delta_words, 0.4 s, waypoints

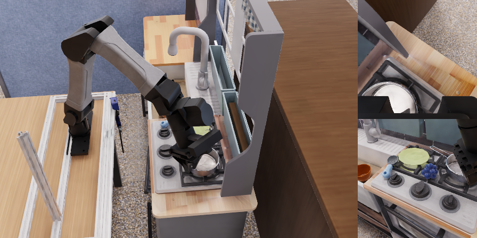R 25 860 700, 34 88 -34, -75 4 -66, 22. Camera 899, -1 69 72, 100 1 0

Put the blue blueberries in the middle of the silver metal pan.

R left 15 up 54 away 67 cw 8 tipleft 1 open 38
